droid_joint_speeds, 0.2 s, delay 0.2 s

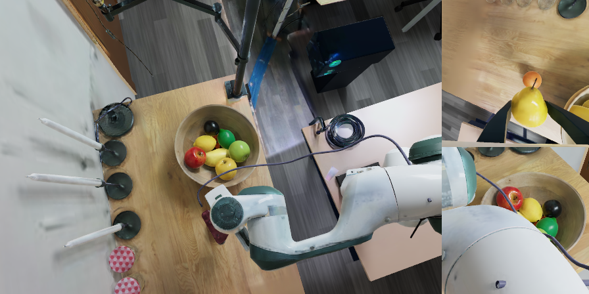R joints -19 6 9 -107 6 109 19, 561 -78 178, -6 15 -99, 23 -96 -16, 72. Camera 580 -165 1107, -6 -17 -98, -95 32 0

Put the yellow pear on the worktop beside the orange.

[0.16, 0.12, 0.10, -0.04, -0.14, 0.24, 0.43, 0.20]
